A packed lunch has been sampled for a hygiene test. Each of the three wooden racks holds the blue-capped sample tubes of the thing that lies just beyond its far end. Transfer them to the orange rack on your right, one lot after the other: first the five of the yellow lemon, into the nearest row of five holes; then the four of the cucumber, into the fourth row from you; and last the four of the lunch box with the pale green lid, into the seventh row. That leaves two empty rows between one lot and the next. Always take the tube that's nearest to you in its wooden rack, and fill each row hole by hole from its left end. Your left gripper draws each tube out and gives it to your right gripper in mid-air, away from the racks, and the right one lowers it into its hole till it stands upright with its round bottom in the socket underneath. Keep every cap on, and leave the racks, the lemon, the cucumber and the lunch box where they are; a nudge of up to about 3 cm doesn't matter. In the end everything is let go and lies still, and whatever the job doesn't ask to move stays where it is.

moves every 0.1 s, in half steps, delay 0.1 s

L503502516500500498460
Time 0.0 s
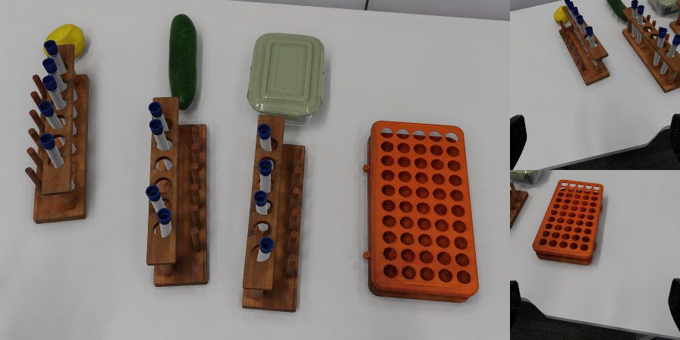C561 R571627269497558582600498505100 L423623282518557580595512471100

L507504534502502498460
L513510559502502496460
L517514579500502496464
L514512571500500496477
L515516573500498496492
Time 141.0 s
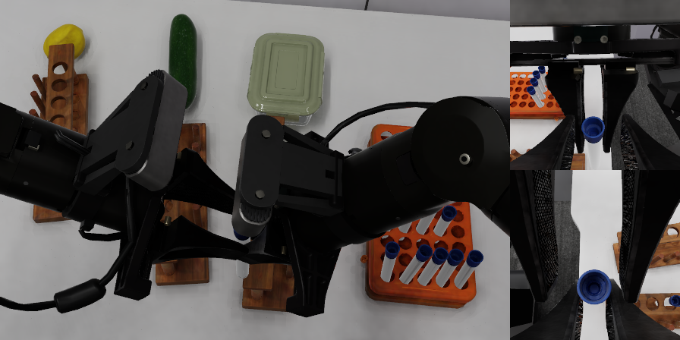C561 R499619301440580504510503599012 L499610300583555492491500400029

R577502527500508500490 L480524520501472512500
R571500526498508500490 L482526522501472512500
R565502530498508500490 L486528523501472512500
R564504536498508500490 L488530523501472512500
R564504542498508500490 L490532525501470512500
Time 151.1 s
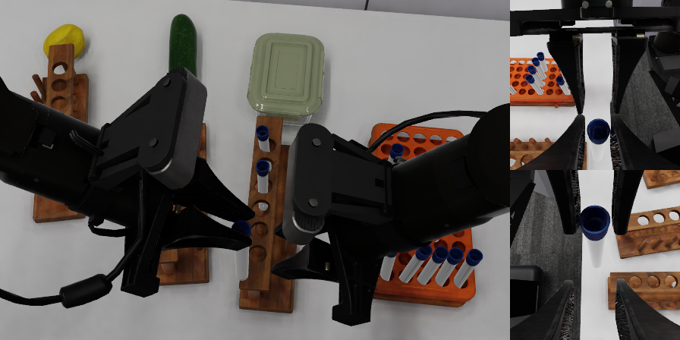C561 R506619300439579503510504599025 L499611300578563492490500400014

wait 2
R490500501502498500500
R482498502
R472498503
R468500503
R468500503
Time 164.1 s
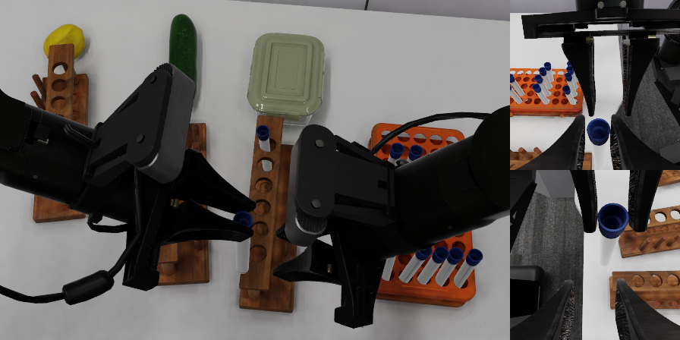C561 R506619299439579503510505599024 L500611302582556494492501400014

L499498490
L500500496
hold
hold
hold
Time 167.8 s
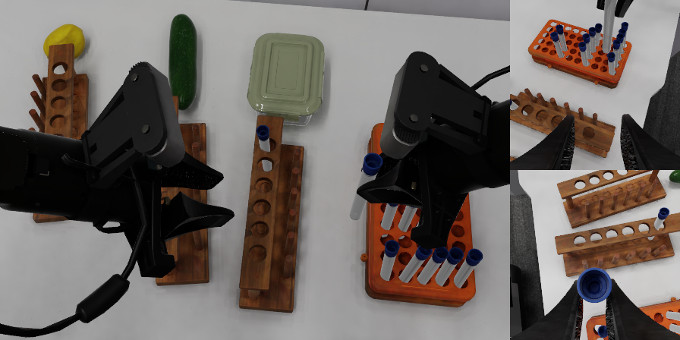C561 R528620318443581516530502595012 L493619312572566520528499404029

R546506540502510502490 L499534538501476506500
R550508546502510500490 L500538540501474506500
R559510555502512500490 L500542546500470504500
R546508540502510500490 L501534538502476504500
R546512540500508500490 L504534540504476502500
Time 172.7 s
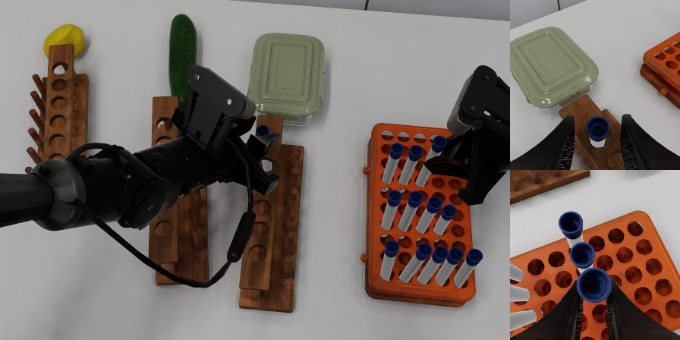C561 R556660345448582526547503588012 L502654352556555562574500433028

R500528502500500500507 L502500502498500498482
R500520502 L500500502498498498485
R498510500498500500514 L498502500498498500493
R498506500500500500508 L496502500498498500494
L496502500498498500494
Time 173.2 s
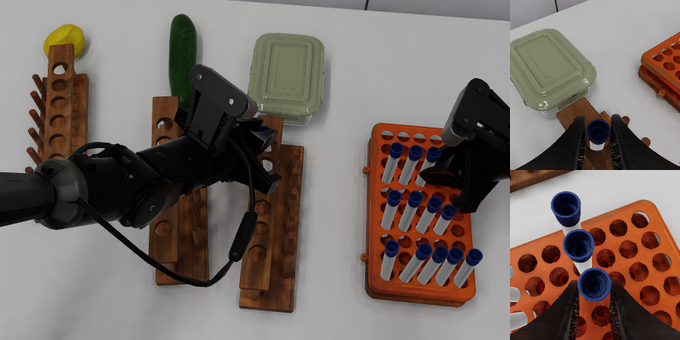C561 R556665346448582526548503588019 L503654353557555561574500432015

hold
hold
hold
hold
R500500498498498500505 L498494498
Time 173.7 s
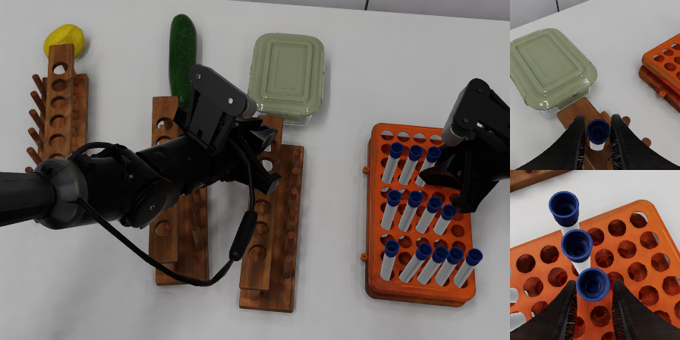C561 R556665346448582526548502588020 L503654353556555562574499433015

R500498498498498500505 L498486498
R507482493 L498460498
R517464488 L498436496
R518432478 L498404496
R514402473 L498384496
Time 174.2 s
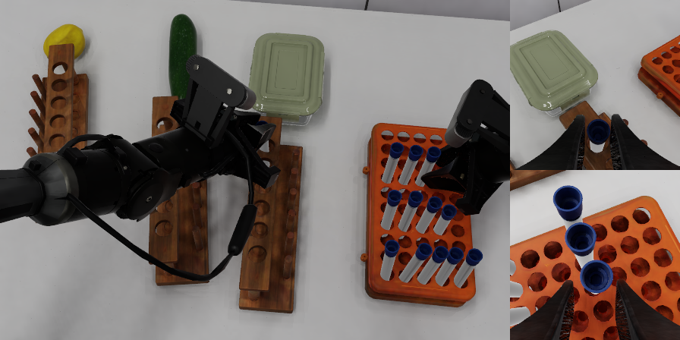C561 R557663344448582525548504588024 L502649352555557561574499433015

R490388459502492500500 L499378486504504500490
R471388448502486500500 L498378476504508500490
R452400436500482502500 L497392442496520504490
R437410427500480502500 L496402410491530511490
R435428428498480500500 L499428396489540513490
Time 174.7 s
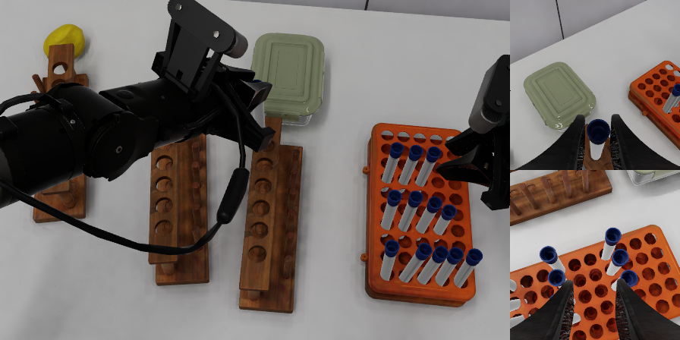C561 R554643336446581523542502591024 L500627348557557558572500430015

R437442429498482500500 L499448400491540511490
R446456439498486500500 L500466414495536510490
R446460439498486500500 L501474422497536508490
R444460437498486500500 L499476424497536506490
R448464438498486500500 L500476430499536506490
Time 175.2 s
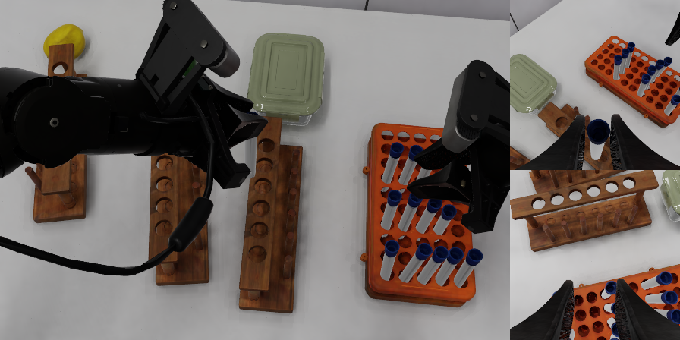C561 R541632325442580517532502595024 L500618331565565539552499415015

R446464439498488500500 L498478432500536504490
R444466437498488500500 L498478434500538502490
R444468441498488500500 L496480438500536502490
R444470441498486498500 L496482438500536500490
R442472439498486498500 L496482438502538500490
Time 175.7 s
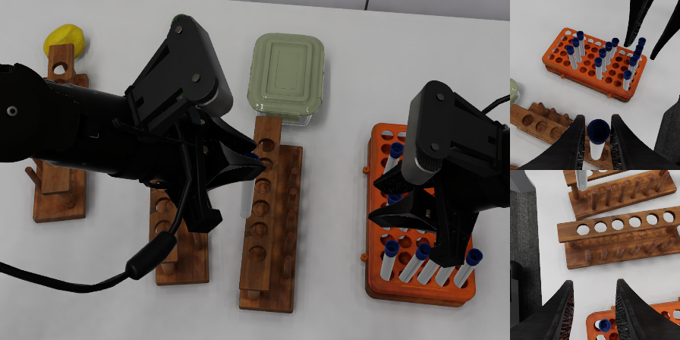C561 R529626314440579512523503597024 L500615318570568521529499404014

R445474443498488498500 L495482442502536498490
R445474447500488500500 L495484444502534496490
R450478454500490500500 L495486450502530496490
R455480464502492500500 L496488454502528496490
R463482471502494500500 L496494460500524496490
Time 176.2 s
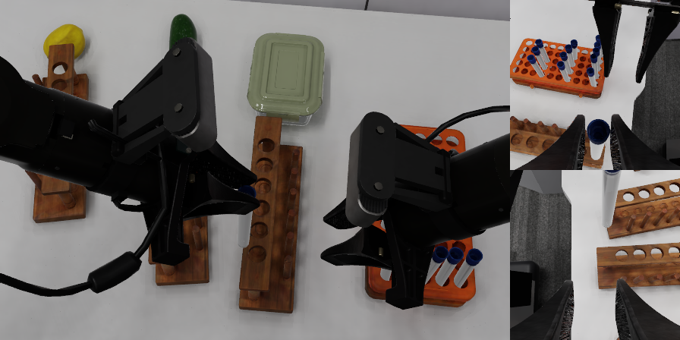C561 R516622303439579504513505599024 L500612308575566505507499400014

R472482484 L495496466500518498490
R477482494 L495496470500516498490
R478482502506500499500 L496496474500512498490
R480482506506500501500 L496496476500512496490
R481484508506500501500 L496496478498510496490
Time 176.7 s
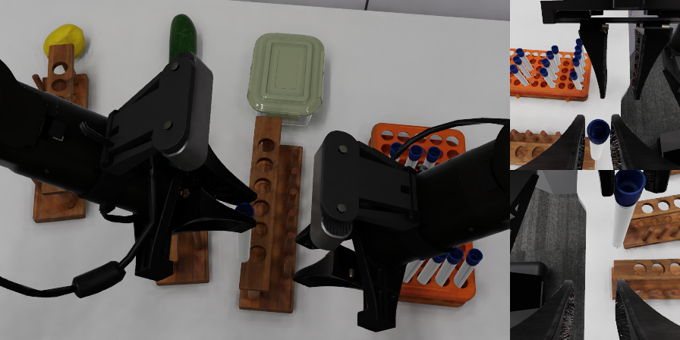C561 R510621299439579501510506599024 L500611304576565498497500400014

R483490508 L496496480498510498490
R481492510 L496496480500510498490
R481492510 L496496480500510498490
R487492511 L499496484500508498490
R493492511 L497496486
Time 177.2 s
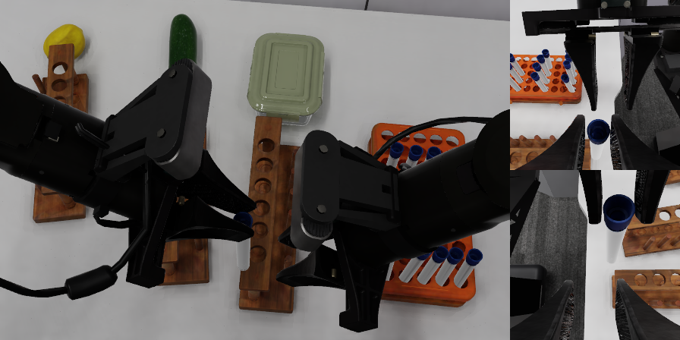C561 R507620298439579501509506599025 L500611302576564494492500400014

R497492510 L497498488
R499492510 L497498490
R499494510 L497498490
R499494506 L499498490
R498496504 L499498492
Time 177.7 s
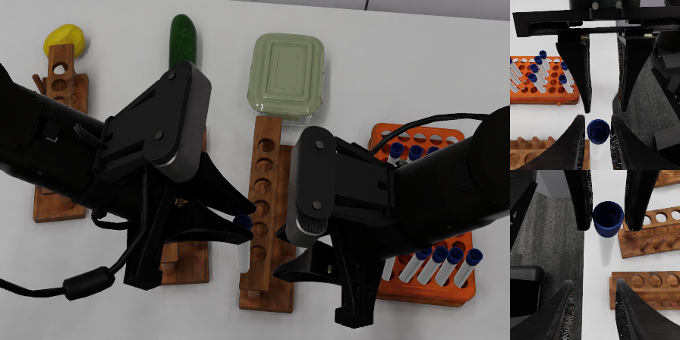C561 R506620299439579502510504599025 L499611301577564493490500400014

L499498494
L500500496
hold
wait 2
R490498503504496500500
R480498506508492499500
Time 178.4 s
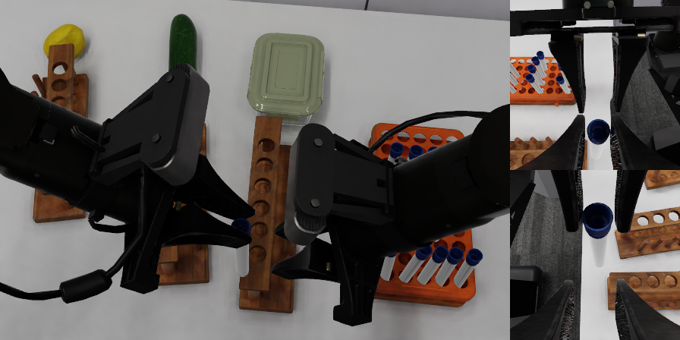C561 R506619300439579503510504599025 L499611300577564492490500401014

R472498507506492499500
R468498505
R468498505
R472500503
R480500502
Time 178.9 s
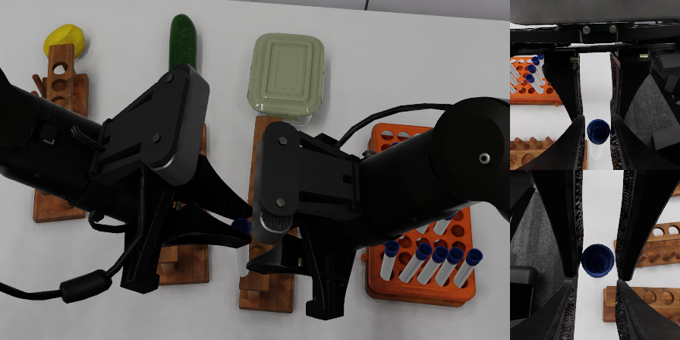C561 R500619301439579503506501600025 L499611300577564492490500401014

R486500503
R492500503500502500482
R498500500500502500482
R500500500500500500493
hold
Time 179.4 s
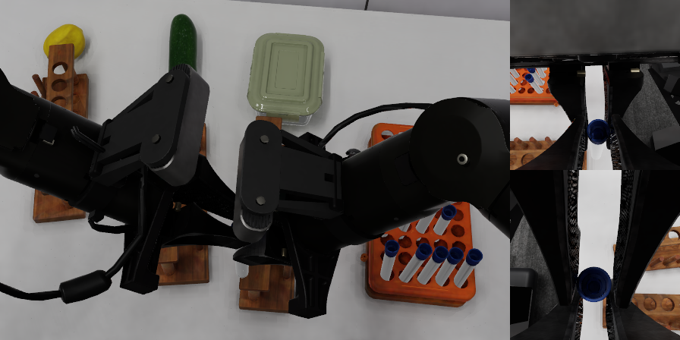C561 R498619301439580503506501600012 L499611300577564492490500401014

hold
hold
L500498500500500500516
L498498500500500500516
L496498500500500500511
R502498500 L496498500
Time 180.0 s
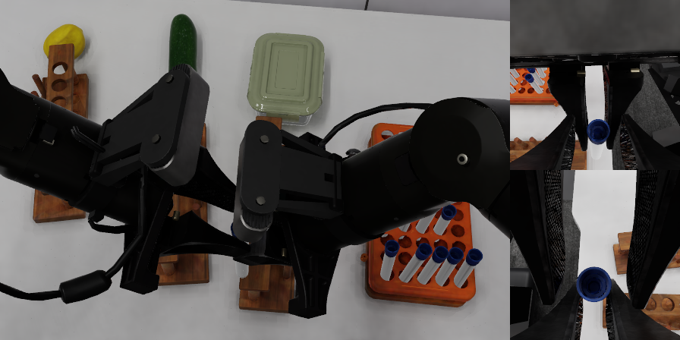C561 R498619301439580503506501600012 L499611300577564492490500401029

R522498502 L488498501
R541500504 L480498502
R563500512500506498490 L472500501500498500500
R578500517498512498490 L470502499
R576500515496514500490 L472502499
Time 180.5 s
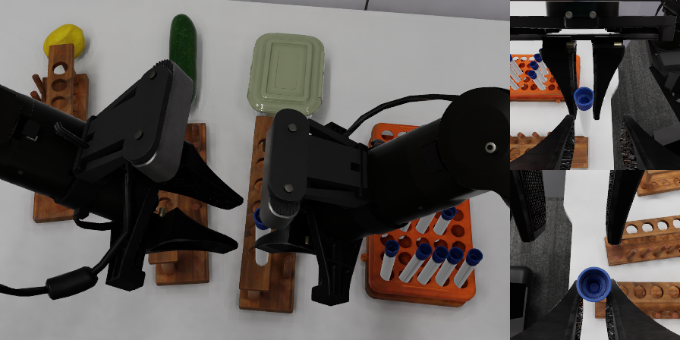C561 R504619304440580506510499600012 L496610301577564493491500400029

R574502521496514500490 L476502500498496500500
R575502525496514500490 L478502500498492500500
R575502529496514500490 L478502500500490500500
R573504532496516500490 L478502502500490500500
R571504534498516500490 L478500504498488500500
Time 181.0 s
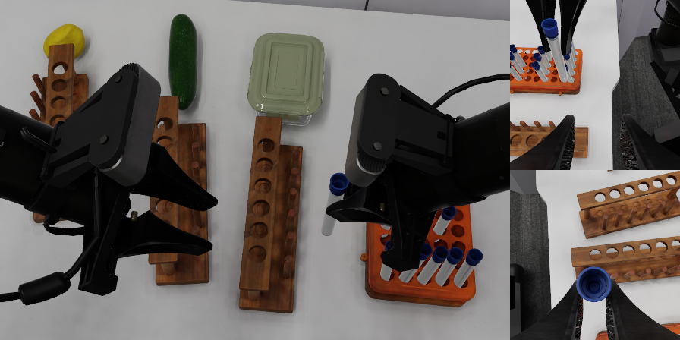C561 R520619312442580513522500597012 L491610301577564495494500400029

R570506538496516500490 L478502506498488500500
R570508542498516500490 L478502506498486500500
R568510546498518500490 L478504506498486500500
R566510546500518500490 L479502508500486500500
R565510548498516502490 L479502510500486502500
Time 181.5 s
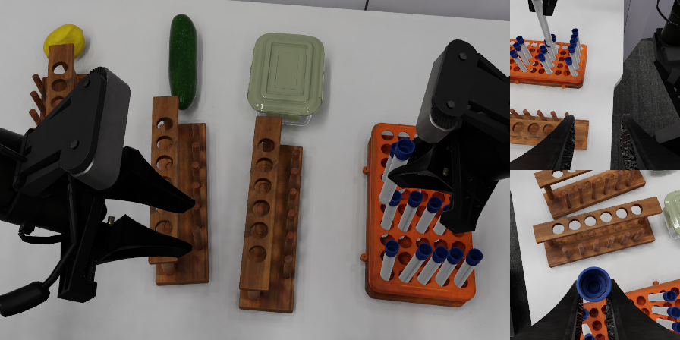C561 R536621322445581521536500593012 L487610300577563500500500400029

R565512552498516502490 L479502510500486502500
R563512553498516502490 L477504510500486502500
R561516551496516500490 L477506512500486502500
R561520551496516500490 L475506512500484502500
R561522551496516502490 L475504512502484502500
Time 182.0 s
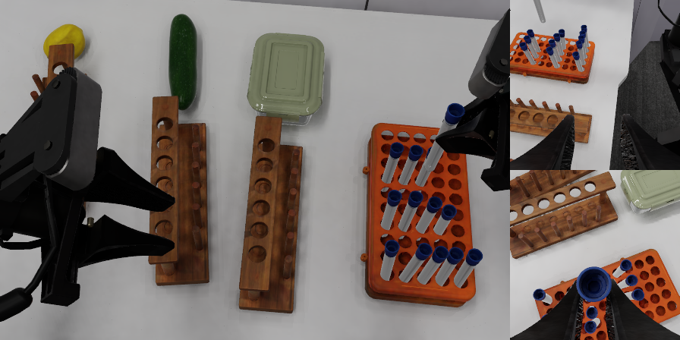C561 R549624333448581527548501588012 L483610301578563505507499400029

R559534551496512500490 L475504510502484502500
R555544549498508500490 L475504510502486502500
R550548546 L475506512500486502500
R533558533 L477506512500486504500
R516560521 L479506510500488504500
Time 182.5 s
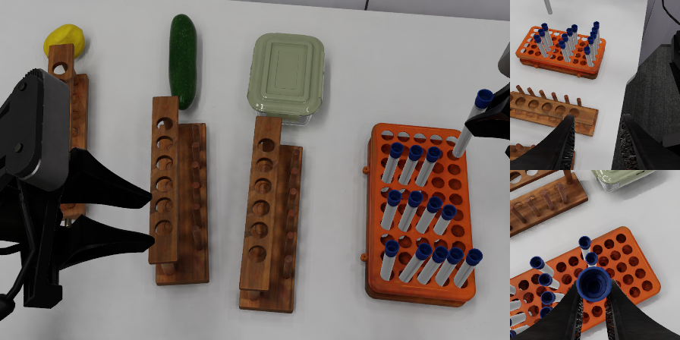C561 R561633343451582528554504584012 L479609302577563511515500401029

R505558510 L481506508500488502500
R500554502 L483506510500490502500
R500544500 L485506509500490502500
R500536498 L487504509500492502500
R498530498 L489506507500492502500
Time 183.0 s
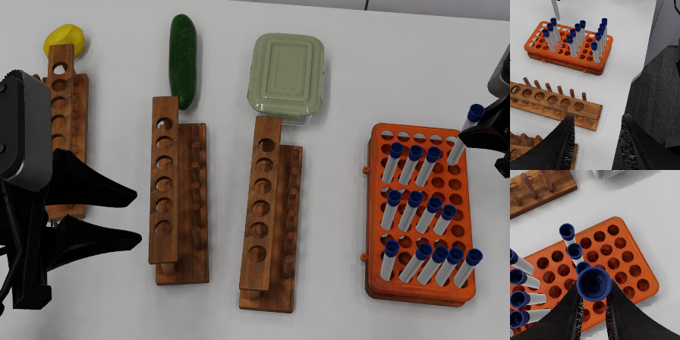C561 R562643345451582529554502584012 L476610302576563515520500402029

R498528496 L491506507500494502500
R498526496 L491506507500494502500
R497524494 L491504507500494502500
R497524494 L491504507500494502500
R495522494 L491504507500494502500
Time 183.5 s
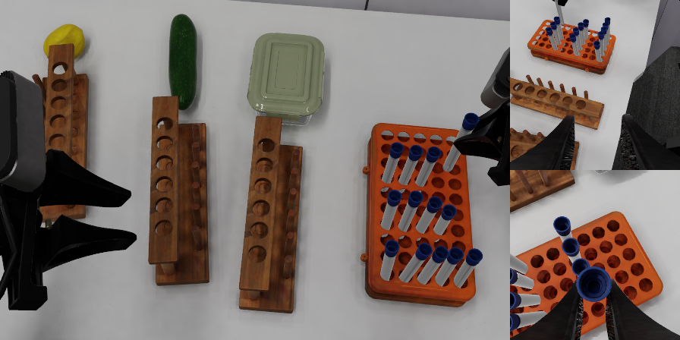C561 R562648346451582530554502584012 L475610302576563516521500402029

R495518494 L491506507500494502500
R497512494 L493506507
R497510494 L495506507
R497508494 L495504507
R497508494 L495504507
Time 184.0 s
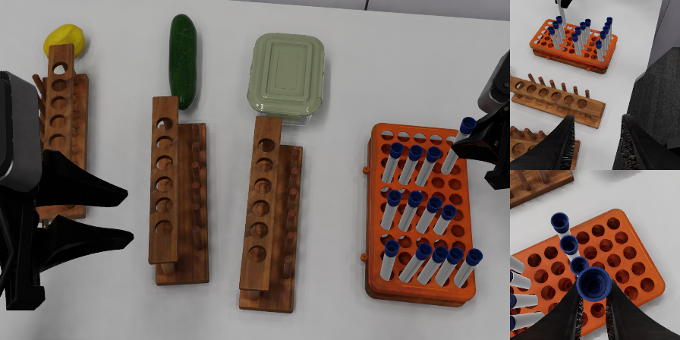C561 R562650346451582530554502584012 L474610302576563517522500403029

R495506492 L497504506
R495506492 L498502504
R497504494
hold
hold
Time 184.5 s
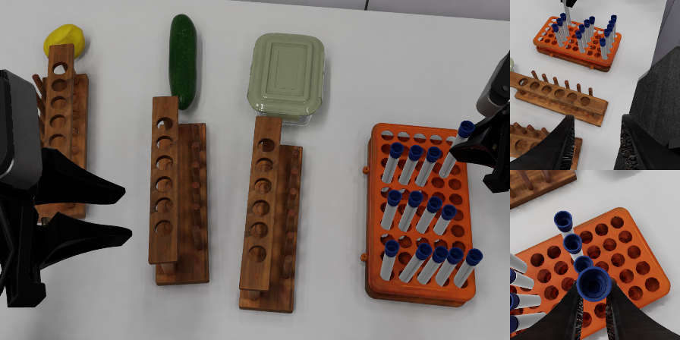C561 R562650345450582529554503584012 L474610303575563519524500403029

hold
R500506500
R500514500
R500520502
R500524502
R500530500
R500534500
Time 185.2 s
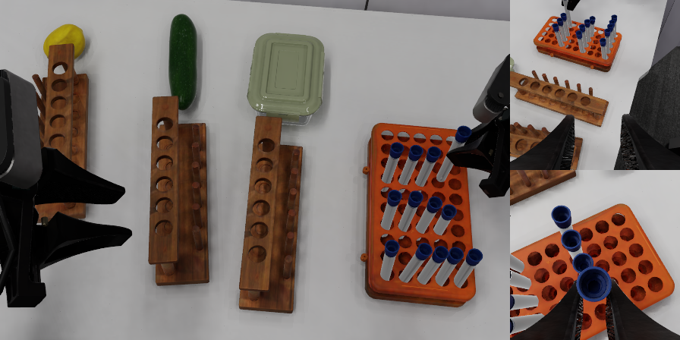C561 R561654345450582529554503584012 L474610303575563519524500403029

R500542500
R500546502
R500542502
R502538502
R502526502500502500508
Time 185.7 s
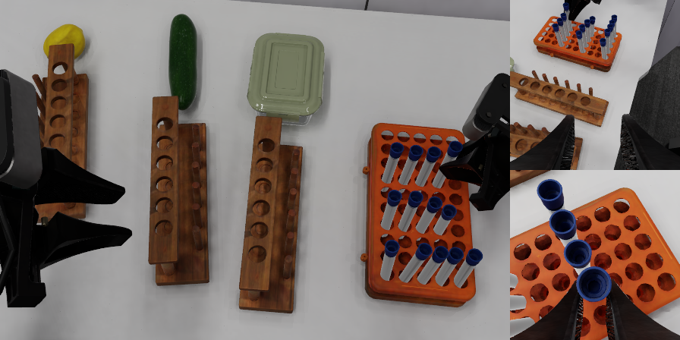C561 R561662345450582529554503584012 L474610303575563519524500403029

R500518500
R500510500500502500514
R500504500500500500508
hold
hold
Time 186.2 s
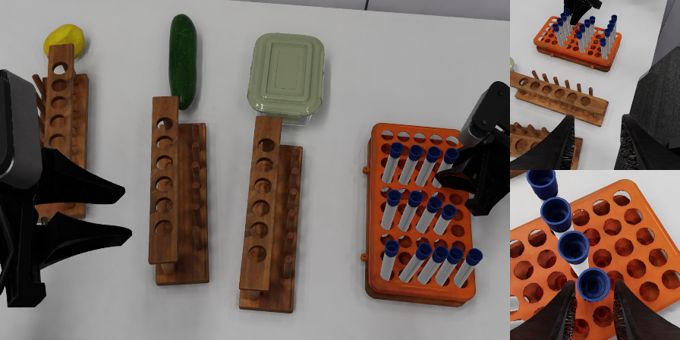C561 R562665345451582530555502583021 L474610303575563519524500403029

hold
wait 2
R504484498500500500505
R508468495500500500505
R517438488
R525408484
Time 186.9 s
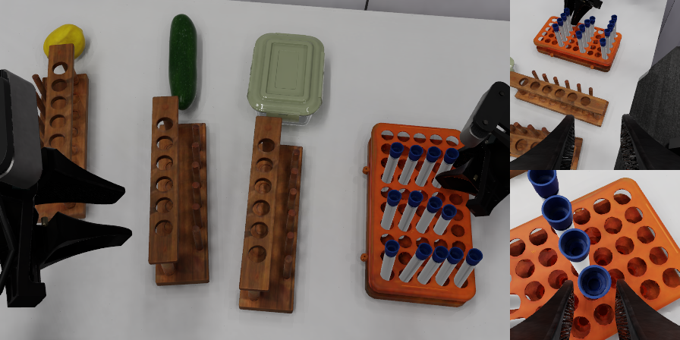C561 R562664344451582530555503583024 L474610303575563519524500403029

R538382476
R549370469
R545392470
R538416472
R524446478
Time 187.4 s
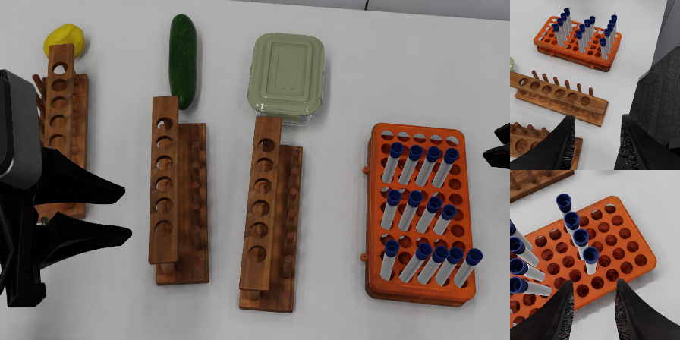C561 R570643341450581531555503583025 L474610303575563519524500403029

R517462484
R511474491
R508480495
R504484496
R504486498
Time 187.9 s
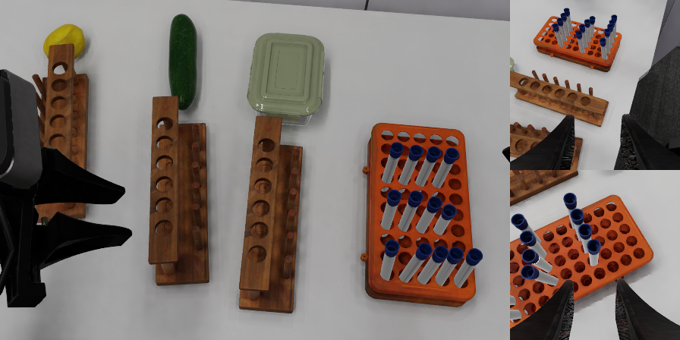C561 R572639339449581530555504583025 L474610303575563519524500403029

R504486498
R504488498
R502492498
hold
hold
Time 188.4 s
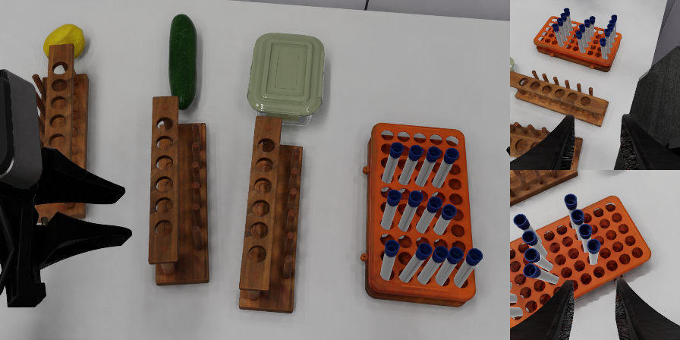C561 R573637338450581530555503583025 L474610303575563519524500403029

hold
hold
hold
hold
hold
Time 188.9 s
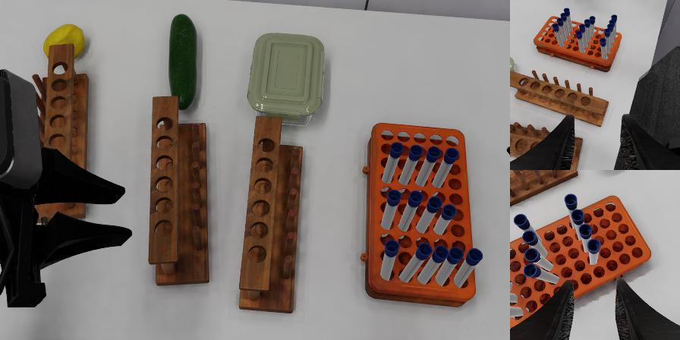C561 R573637338450581530555503583025 L474610303575563519524500403029

hold
hold
hold
hold
hold
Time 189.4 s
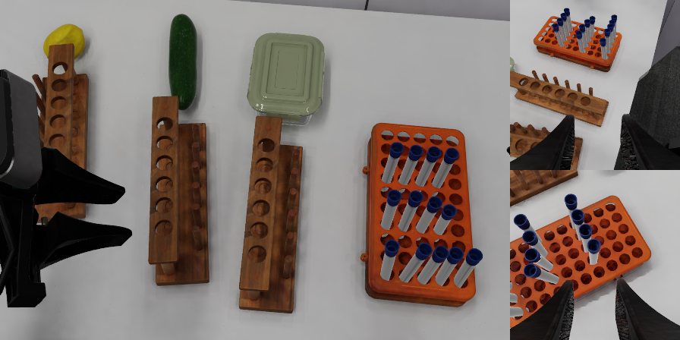C561 R573637338450581530555503583025 L474610303575563519524500403029

hold
hold
hold
hold
hold
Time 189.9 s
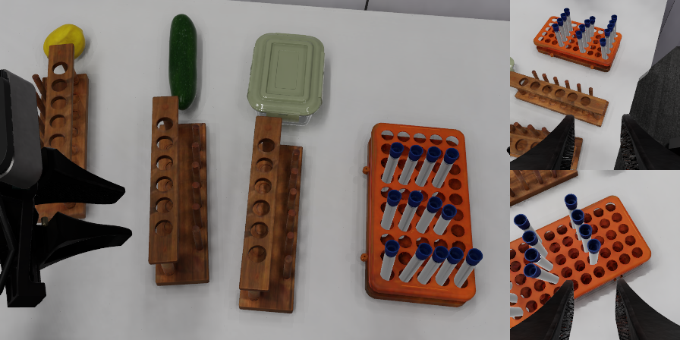C561 R573637338450581530555503583025 L474610303575563519524500403029

done
